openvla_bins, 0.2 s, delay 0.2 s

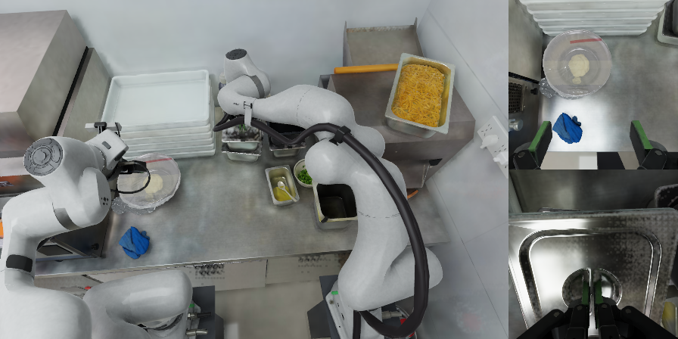R -50 -183 1188, 2 53 84, 100 0 -2, 8. L -376 3 836, -3 8 100, 100 -8 3, 91. Camera 1099, -2 -53 -85

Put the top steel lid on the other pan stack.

127 145 104 128 128 128 0 128 128 128 128 128 128 255
